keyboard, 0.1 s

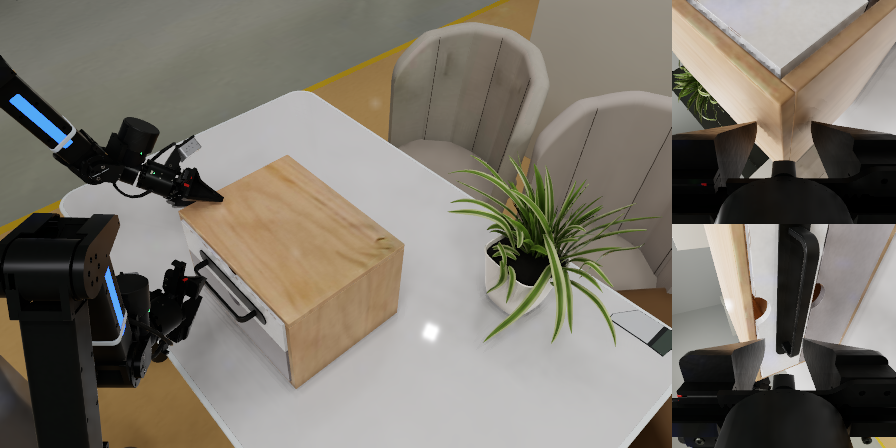R -240 770 610, 35 42 84, -30 90 -33, 38. L -247 761 826, 86 52 3, -45 71 53, 51. Camera 956, -1 71 71, 100 1 0

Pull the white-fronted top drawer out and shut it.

R> f3 q1 j1 x1 L> x1
